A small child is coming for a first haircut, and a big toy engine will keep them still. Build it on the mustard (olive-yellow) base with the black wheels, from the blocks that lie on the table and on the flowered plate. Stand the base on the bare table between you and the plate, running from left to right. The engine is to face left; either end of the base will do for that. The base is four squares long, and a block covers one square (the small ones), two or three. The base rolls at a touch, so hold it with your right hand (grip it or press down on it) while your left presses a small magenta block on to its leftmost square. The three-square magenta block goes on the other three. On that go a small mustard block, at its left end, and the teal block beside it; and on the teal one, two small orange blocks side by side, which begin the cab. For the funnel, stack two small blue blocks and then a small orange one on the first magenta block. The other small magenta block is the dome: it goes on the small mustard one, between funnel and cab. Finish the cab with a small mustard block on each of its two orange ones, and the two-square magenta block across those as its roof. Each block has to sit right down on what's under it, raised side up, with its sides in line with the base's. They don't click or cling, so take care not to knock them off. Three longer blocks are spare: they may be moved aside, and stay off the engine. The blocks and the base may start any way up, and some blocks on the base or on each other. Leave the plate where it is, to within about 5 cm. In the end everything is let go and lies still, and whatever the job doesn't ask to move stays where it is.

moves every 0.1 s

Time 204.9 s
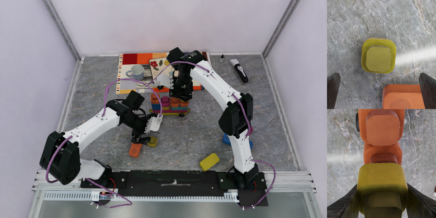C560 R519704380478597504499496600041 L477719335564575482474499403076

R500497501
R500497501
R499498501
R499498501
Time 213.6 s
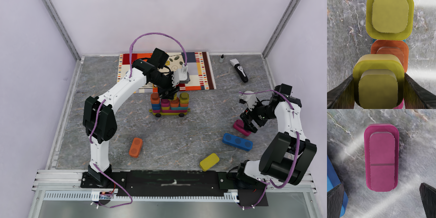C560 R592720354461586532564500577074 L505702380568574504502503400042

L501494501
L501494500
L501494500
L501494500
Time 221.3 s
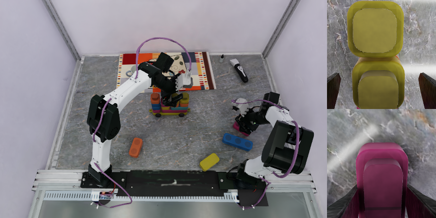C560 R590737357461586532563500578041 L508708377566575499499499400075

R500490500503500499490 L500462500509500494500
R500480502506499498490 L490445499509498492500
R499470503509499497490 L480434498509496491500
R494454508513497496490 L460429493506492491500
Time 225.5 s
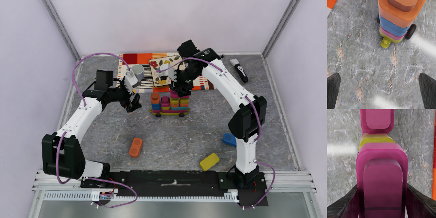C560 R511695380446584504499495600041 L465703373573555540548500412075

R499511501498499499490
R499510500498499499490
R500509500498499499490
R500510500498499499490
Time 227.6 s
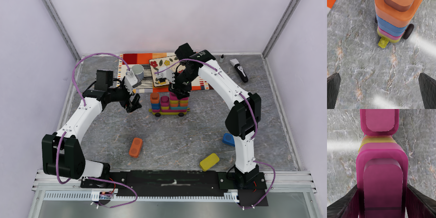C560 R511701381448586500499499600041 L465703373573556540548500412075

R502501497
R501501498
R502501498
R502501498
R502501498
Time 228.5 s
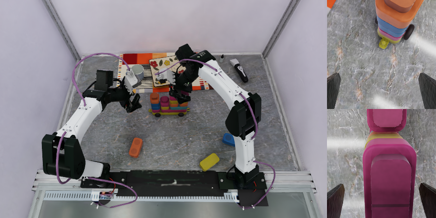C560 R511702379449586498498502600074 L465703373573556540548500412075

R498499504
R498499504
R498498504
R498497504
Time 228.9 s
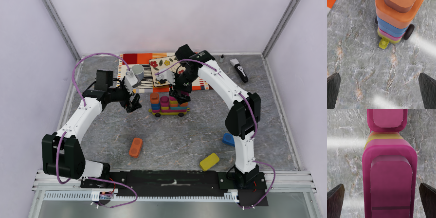C560 R511703380450586497498502600074 L465703373573556540548500412075

R498496504
R498489504504501502500
R498483503505501503500
R499472503508501505500
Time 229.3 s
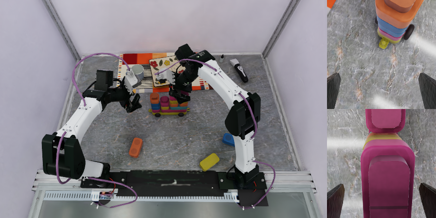C560 R511702380449586498498502600074 L465703373573556540548500412075

R499460503511501507500
R515450503510510507500
R530440503508520507500
R553446498505532507500
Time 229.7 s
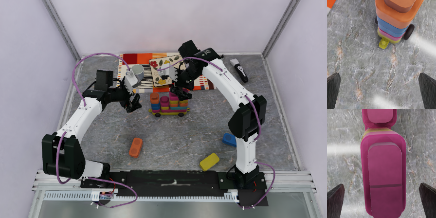C560 R514693381445584505505497600074 L465703373573556540548500412075

R572459494501541506500
R572480487498538504500
R561491487498533503500
R541497493500523502500
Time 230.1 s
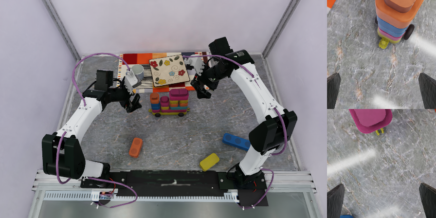C560 R536687377447582522540501592074 L465703373573556540548500412075

R528500495501516501500
R518498499503510500500
R514496500504507500500
R510493500505505500500
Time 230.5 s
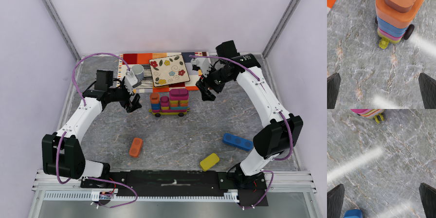C560 R540688375448582524546504588074 L465703373573556540548500412075

R507493500505504500500
R506493501504504500500
R505494501504503500500
R504494501504503499500
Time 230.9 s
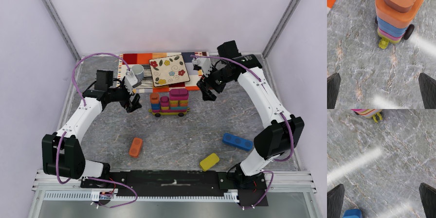C560 R541688375448582525547503588074 L465703373573556540548500412075

R504494501504503499500
R504494500503503499500
R503496500503502499500
R502499501
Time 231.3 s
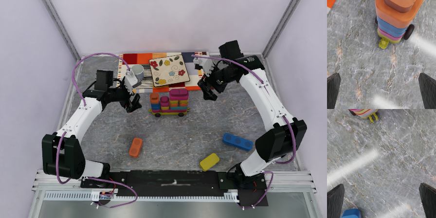C560 R542686375449581529549500587074 L465703373573556540548500412075

hold
R501502501
hold
hold
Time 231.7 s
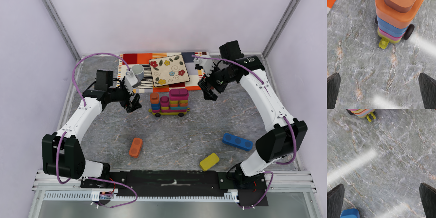C560 R542686376450581530550499587074 L465703373573556540548500412075

hold
hold
hold
hold
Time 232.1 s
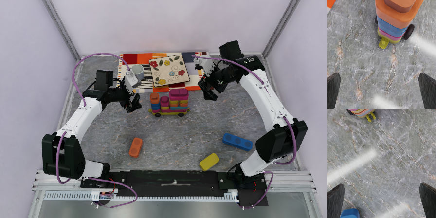C560 R542686376450581530550499587074 L465703373573556540548500412075

hold
hold
hold
hold
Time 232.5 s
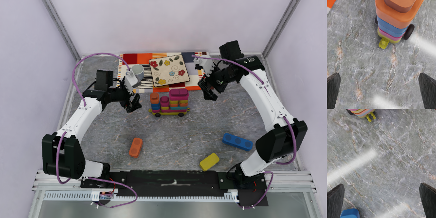C560 R542686376450581530550499587074 L465703373573556540548500412075

hold
hold
hold
hold
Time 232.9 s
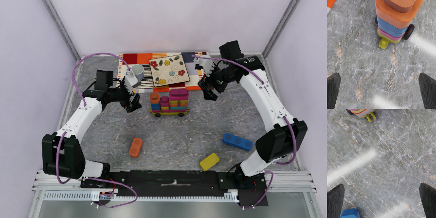C560 R542686376450581530550499587074 L465703373573556540548500412075

done
